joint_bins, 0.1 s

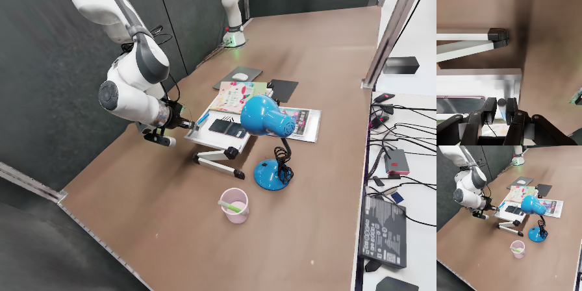R joints 2 2 -41 -135 28 110 34, 367 -157 163, -1 57 -82, -100 -1 0, 15. Camera 826 -547 642, -46 51 -73, 86 47 -21

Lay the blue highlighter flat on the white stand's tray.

128 129 128 128 129 129 127 0
